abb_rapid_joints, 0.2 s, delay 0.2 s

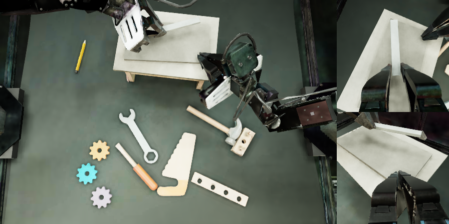R joints 7 -1 50 81 -55 -44, 128 -92 155, 73 58 -36, 62 -78 1, 0. L joints 25 4 17 -19 29 19, 179 2 193, 12 -66 -74, -95 -29 10, 14. Camera -113 -10 711, 20 -1 -98, -1 -100 1
T_ROB_R: MoveAbsJ [7.0,-0.6,49.9,80.7,-54.9,-43.6], vmax, fine, tool0;
T_ROB_R: g_MoveTo 0.0;
T_ROB_L: MoveAbsJ [24.7,3.8,16.8,-19.3,28.8,19.0], vmax, fine, tool0;
T_ROB_L: g_MoveTo 13.7;

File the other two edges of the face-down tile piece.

T_ROB_R: MoveAbsJ [7.3,-0.4,50.1,80.8,-54.3,-44.1], vmax, fine, tool0;
T_ROB_L: MoveAbsJ [20.1,8.5,6.4,-3.9,37.7,-14.2], vmax, fine, tool0;
T_ROB_L: g_MoveTo 0.0;
